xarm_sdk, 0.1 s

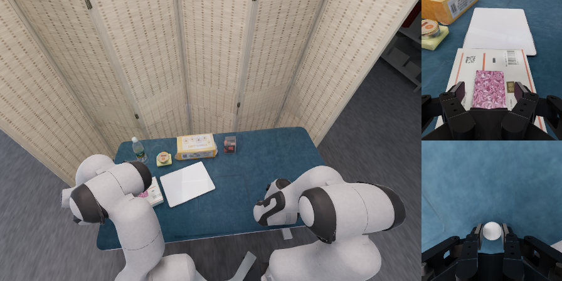R 299 -244 34, 0 1 -100, -44 -90 -1, 26. L 418 473 84, 32 -70 -64, -91 -41 0, 70. Camera -63 80 1121, 63 -3 -78, -5 -100 0
right.set_servo_cartesian([298.8, -244.4, 33.8, -179.7, 0.0, -25.8])
right.set_gripper_position(263)
left.set_servo_cartesian([417.8, 472.8, 83.6, 179.8, -50.5, -65.6])
left.set_gripper_position(700)

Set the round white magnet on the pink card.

right.set_servo_cartesian([303.5, -209.1, 65.0, -177.9, 0.5, -21.3])
right.set_gripper_position(0)
left.set_servo_cartesian([407.9, 438.2, 117.4, 179.8, -51.6, -67.1])
left.set_gripper_position(694)
